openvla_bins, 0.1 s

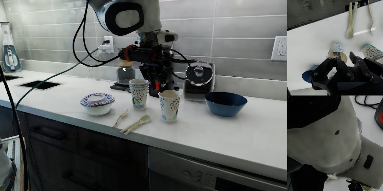R 54 -28 703, 17 85 49, -74 -22 64, 36. Camera 357, -2 -94 -34

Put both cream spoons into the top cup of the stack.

117 141 127 132 130 125 144
